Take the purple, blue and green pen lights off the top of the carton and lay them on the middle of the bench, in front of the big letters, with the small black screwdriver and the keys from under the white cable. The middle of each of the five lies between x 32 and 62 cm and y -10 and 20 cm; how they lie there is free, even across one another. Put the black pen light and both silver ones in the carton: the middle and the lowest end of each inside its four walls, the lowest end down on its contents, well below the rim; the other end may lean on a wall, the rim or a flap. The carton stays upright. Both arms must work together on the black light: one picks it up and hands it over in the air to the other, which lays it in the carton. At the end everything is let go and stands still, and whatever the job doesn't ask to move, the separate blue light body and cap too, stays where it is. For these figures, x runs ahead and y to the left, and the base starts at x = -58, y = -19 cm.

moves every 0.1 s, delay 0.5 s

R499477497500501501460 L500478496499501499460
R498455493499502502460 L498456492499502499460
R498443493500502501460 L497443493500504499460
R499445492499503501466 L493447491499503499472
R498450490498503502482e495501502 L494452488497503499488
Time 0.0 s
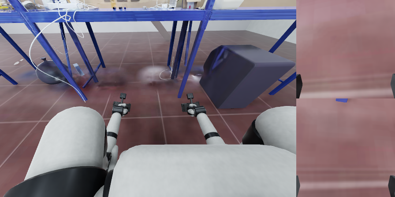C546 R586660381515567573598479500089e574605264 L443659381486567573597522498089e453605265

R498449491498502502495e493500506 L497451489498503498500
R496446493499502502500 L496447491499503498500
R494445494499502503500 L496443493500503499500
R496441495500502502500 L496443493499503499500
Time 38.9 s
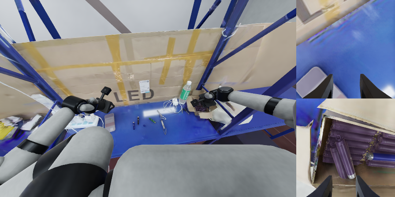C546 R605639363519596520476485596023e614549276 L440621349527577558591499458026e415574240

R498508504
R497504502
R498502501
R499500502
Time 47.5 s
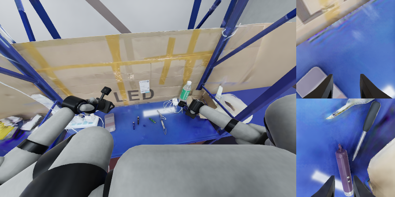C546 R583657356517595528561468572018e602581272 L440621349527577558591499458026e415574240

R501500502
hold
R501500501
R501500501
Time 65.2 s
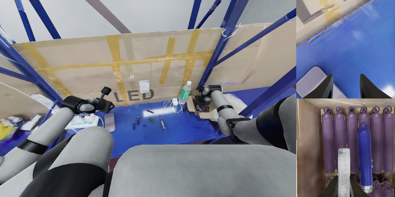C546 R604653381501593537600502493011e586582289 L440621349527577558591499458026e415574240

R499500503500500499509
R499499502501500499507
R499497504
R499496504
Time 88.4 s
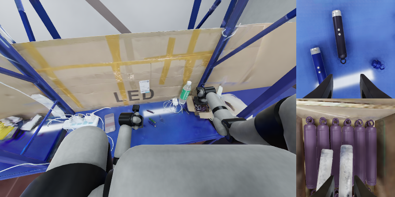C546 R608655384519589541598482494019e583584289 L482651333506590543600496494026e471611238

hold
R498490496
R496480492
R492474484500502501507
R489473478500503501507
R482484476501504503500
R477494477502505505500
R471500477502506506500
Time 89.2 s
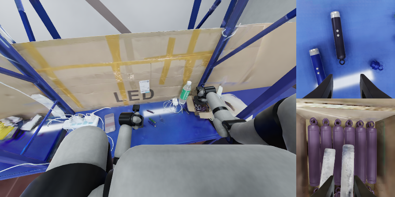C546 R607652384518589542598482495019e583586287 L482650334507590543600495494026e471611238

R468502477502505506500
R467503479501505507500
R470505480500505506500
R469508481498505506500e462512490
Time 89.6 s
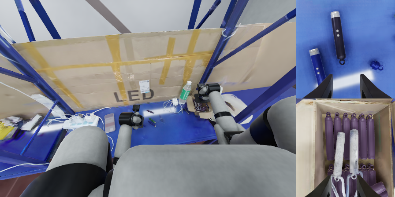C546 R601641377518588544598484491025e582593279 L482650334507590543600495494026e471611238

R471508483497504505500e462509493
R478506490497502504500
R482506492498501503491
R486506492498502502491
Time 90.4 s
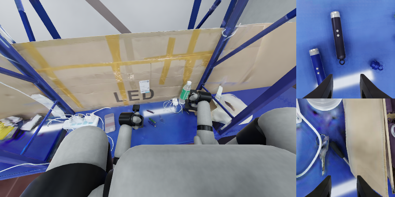C546 R579644364511589544598498480024e560605268 L482650334507590543600495494026e471611238

R498506498e489498501
R496506500
R496507501
R498508502
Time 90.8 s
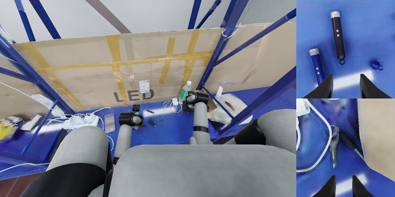C546 R574647362510590542598500478016e556606268 L482650334507590543600495494026e471611238

R499505501
hold
hold
hold
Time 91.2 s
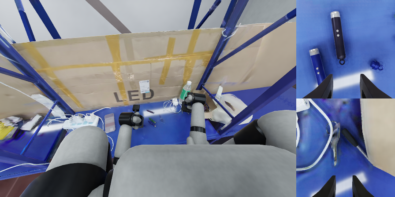C546 R573649361510591541597499477016e553606267 L482650334507590543600495494026e471611238

R498510504499499501500
R495519508499497501500
R496520508500497501500 L497508506500501499500
R499513509501498500500 L495518512500503499500
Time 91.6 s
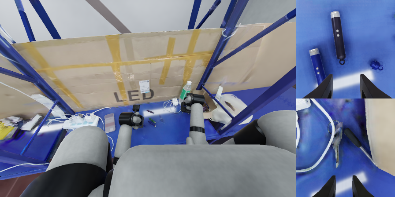C546 R573650361510591540597499478016e552606268 L482650334507590543600495494026e471611238

R502510508 L494519512
R502510507 L494514510500502501500e497498507
R503505505 L498512509e502499506
R502502503 L498512509
R502500503 L502507507
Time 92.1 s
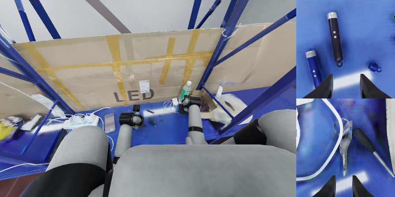C546 R571658363508592540598500480016e553606268 L483651334508590543600494493026e471611239

R502500502 L501503505
R502501501 L501501504
L500501503
R501501500500500500484 L500499502501500500474
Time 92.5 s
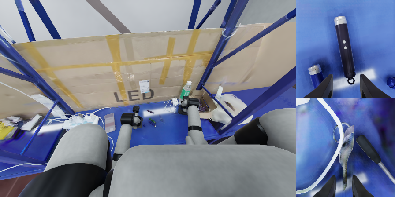C546 R571662365508591540598500481016e553605270 L480660338508591541599495490026e469611241

R501501499500500500484 L500499502501500500474
R501501499 L500499501500500500488
L500499501500500500490
L500499501500500500490
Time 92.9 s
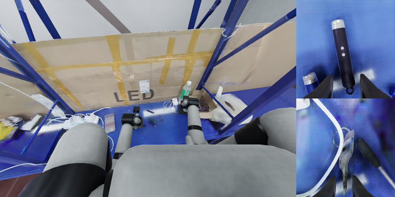C546 R571662366508591540598500481016e553604271 L481662339509591541599495490026e469611242

L500499500500500500490
R500498494 L500496499
R500496490 L500492499
R501496483 L499484496501501499490
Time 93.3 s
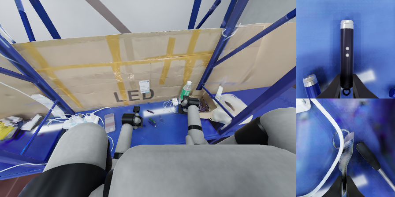C546 R571662367508591541598500481005e553604271 L481662340509590542599495490011e469611242

R502495480 L499478493501502498490
R503491479499498501496 L498475490502504498490
R502489480499497501496 L497479487501504498490
R501489487e503503487 L495484490501503498490
R498488493501497500496 L497493494
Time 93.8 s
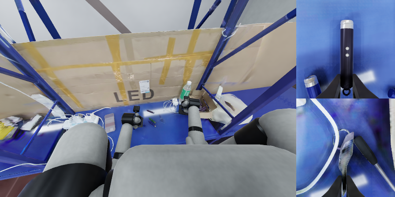C546 R572662364508591541598500481005e554605269 L481660340509590543599495490011e469611242

R498486495501496500496 L498499495
R498485497501496500496 L500500496
R498488497501497500496 L500499496
R496490497500497501496 L499499497
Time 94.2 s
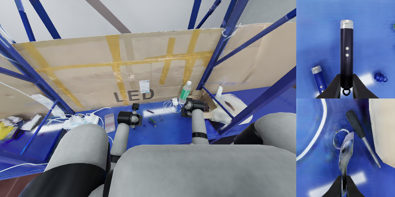C546 R574659357507591541598500483005e556608262 L481650338514588546599492485011e466610240

R496490497500497501496 L500499497
R498489498 L499500498
R497489499501497500496
R496491499501497501496
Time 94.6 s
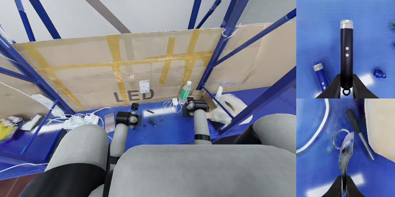C546 R575655356506590542599499486005e558609260 L480650337515587546598492484011e464610239

R497494499
R497496499
R497497499
R497497499
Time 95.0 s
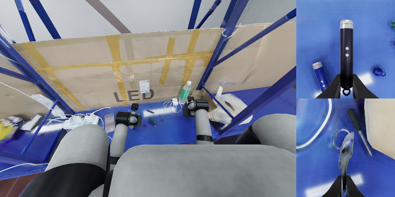C546 R574652355505590542599500489005e560609259 L480650337515588546598491484011e464610239

R498497500
R498498500
R499498500
hold
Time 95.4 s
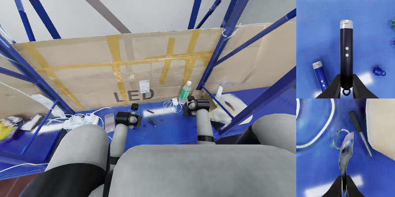C546 R574651355504590543600500491005e561609258 L480650337515588546598491484011e464610239

hold
hold
hold
R488492499501493499496 L499497500502506505490
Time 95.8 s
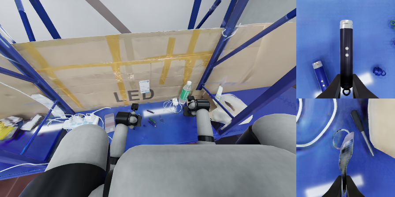C546 R574650354503590543600501491005e562609258 L480650337515588546598491484011e463610239

R477486498503485498496 L499495500504511509490
R471484498504481498496 L501494501506515511490
R475486496504482496496 L499491506508515512490
R472487498504482497496 L499492505507515513490
R470487501504481498496 L499493504507515512490
R471488503503481497496 L498492505508516512490
R471487505504481496496 L498492504507516512490e464476513
R468490506503481497496 L500492504507516512490
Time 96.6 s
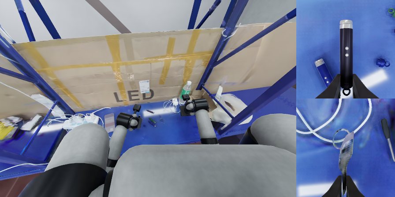C546 R563645353496589546599498512004e569608256 L480650335512588547595503470011e454607238

R468493505502481497496 L498491505508515513490
R469496506502482497496e520478526 L498492505507515513490
R469497507502482497496e517477528 L497492505507515512490
R472500509501483497496 L497492506508515512490
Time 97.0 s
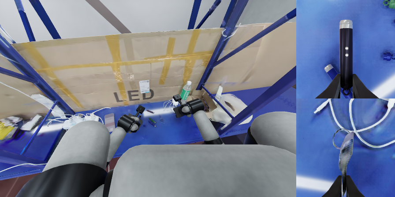C546 R550643351486588546592495538004e578605256 L480648335508585552585522451011e441600240

R471502510500483498496 L497494504507515513490
R472506510500485498496 L499494503506515512490
R472509511499486499496 L499492505507515512490
R471512511498487500496 L499492505507516512490
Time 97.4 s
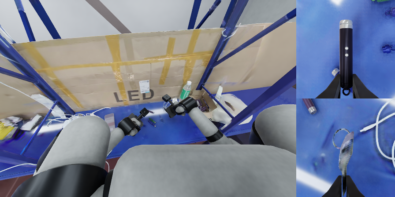C546 R534642351475588541578493562004e586599264 L480646335507582557567538437011e430591245

R471513512498488500496 L499493504506516512490e489472517
R474512512498490500496 L498494504506512510490e492476516
R477510510498491501496 L498493506505508507490
R481507509499493501496 L499493506505507505490
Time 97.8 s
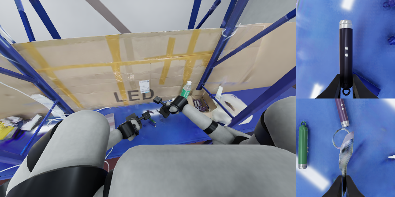C546 R522646351469590531561493579004e587591275 L480644336505578563546554429011e424582250

R489502507501496500496 L501495503503505502490
R492502506
R494505506 L501499501
R494507506 L502499501
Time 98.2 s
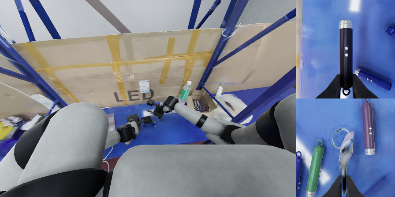C546 R512654353465591520548499588004e581588283 L480643335506575566524563427011e420573255

R494505505 L502498502e500494506
R495504505501499501496 L501498501e500494507
R496502504 L501497503
R497504503
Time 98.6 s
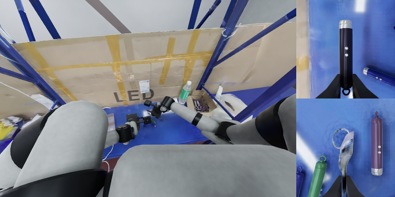C546 R508657355464592518544500590004e578587286 L479642336507572569519566428011e419571256

R495504503
R495504503
R496501503501499500514
R498499503501499500513
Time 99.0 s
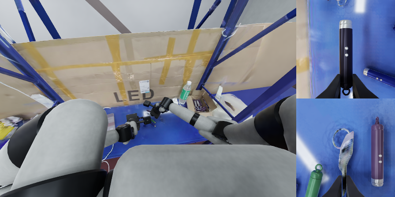C546 R506660356464591518543499590004e575587287 L479642337508573568518566428011e419570257

R499498503501500500510
R499498503
R499498503
R499498503
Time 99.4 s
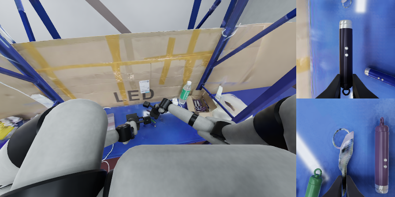C546 R506662356464592518543500590005e574588287 L479642337507572569518567428011e419570258

R499498503
R499498502
R500498502
hold
hold
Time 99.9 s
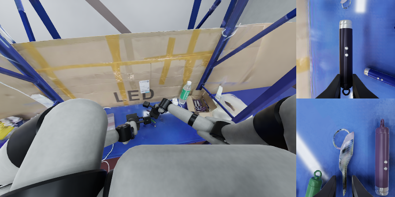C546 R505662356464592518543499590015e574588287 L479642337507572569518567428011e419570258

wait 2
R503490499
R507481497500499500500
R509471496497497501518
R512467497495496502518
R512465499495496502510
R512465499494495502500
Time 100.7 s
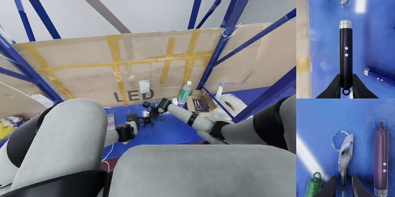C546 R505662356464591518543499590015e573588287 L479642337508572569518567428011e419570258

R513465500494495503500
R513466501495496503500
R518470500492493504500 L509498505500504499490
R523473499488490505500 L519497510501508498490
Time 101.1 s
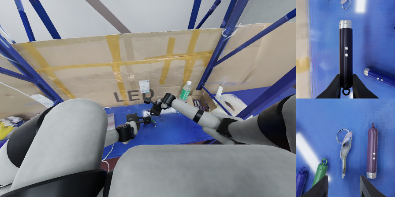C546 R507651356460591514538503592032e580583288 L479642337508572569518567428011e419570258

R531478504488489505500 L526496514502511497490
R535483505487489505500 L528496516502511496490
R529491501488491504500 L528496516502512496490e507499514
R523495501490493503500 L528495516503512496490e507499515
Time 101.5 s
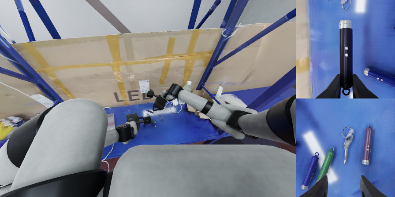C546 R511637355454589503530512594032e586574291 L480642337508572569518567428011e419570258

R511496500495496502500 L528495517503512496490
R504497501 L527496515502511497490
R498496499 L516497510501507499490
R498497499 L513496509501506499490
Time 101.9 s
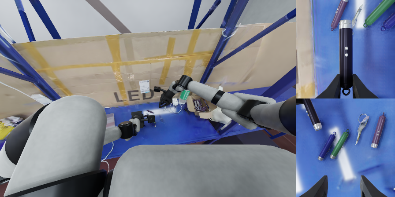C546 R522630356449584480513531594032e591564294 L490642342522570568511567427011e421571262

R499497499 L513497509501506499490
R499497499 L512496510502506498490
R499498499 L510495510502505499490
L505497507
